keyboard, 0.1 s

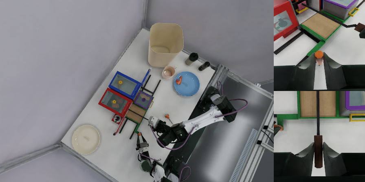R 111 903 -58, -65 68 36, 47 -1 88, 18. L 18 924 -136, -24 15 96, 97 0 25, 16. Camera 986, 0 98 18, 100 0 0

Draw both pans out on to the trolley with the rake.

R> x18 L> x7
